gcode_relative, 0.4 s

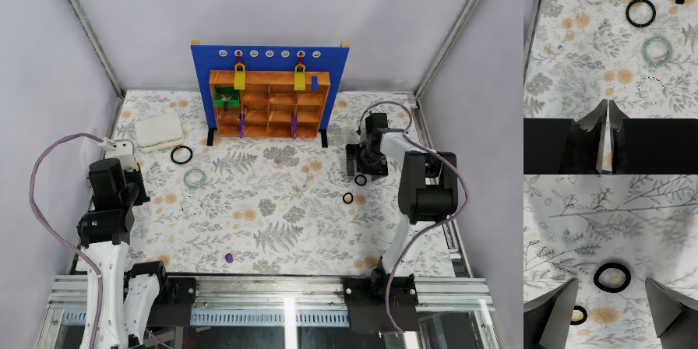R 368 -307 20, 24 0 -97, 0 -100 0, 73. L 225 343 222, 80 13 -58, 15 -99 -2, 4. Camera -176 25 981, 50 0 -87, 0 -100 0

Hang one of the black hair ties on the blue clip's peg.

T1 G91 G1 X0.1 Y0.0 Z-9.2 A0.0 B-0.2 C-0.1 S72.9
T2 G91 G1 X0.2 Y-0.3 Z-0.6 A0.0 B0.0 C0.0 S3.4
